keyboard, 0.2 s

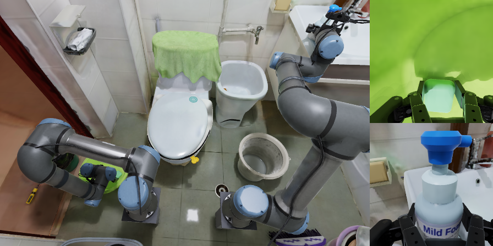R 672 495 908, 37 23 90, 92 5 -39, 65. L -485 1356 440, 21 96 16, -82 9 57, 48. Camera 1376, 1 83 56, 100 -2 0

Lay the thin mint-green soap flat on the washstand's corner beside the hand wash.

R> x39 L> r1 x40
